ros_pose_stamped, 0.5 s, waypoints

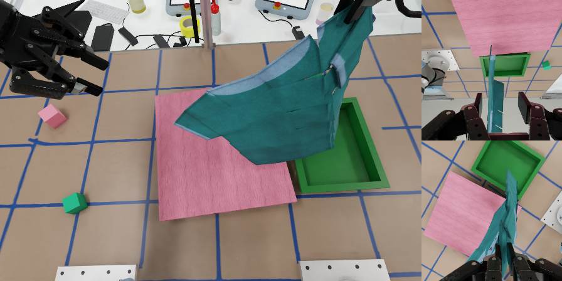R 416 -177 623, 0 0 -100, -83 -56 0, 12. L 426 169 521, -2 -67 -74, 100 -2 -1, 51. Camera 177 -21 805, 41 4 -91, -3 -100 -5
right_pose: {position: {x: 0.4160, y: -0.1770, z: 0.6229}, orientation: {x: 0.884, y: -0.468, z: 0.002, w: 0.000}}
right_gripper: {position: 0.0119}
left_pose: {position: {x: 0.4256, y: 0.1689, z: 0.5211}, orientation: {x: 0.667, y: 0.652, z: -0.260, w: 0.250}}
left_gripper: {position: 0.0505}

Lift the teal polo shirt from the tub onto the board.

right_pose: {position: {x: 0.4157, y: -0.1768, z: 0.6229}, orientation: {x: 0.884, y: -0.468, z: 0.002, w: 0.000}}
right_gripper: {position: 0.0000}
left_pose: {position: {x: 0.4270, y: 0.0882, z: 0.4082}, orientation: {x: 0.684, y: 0.551, z: -0.373, w: 0.300}}
left_gripper: {position: 0.0502}
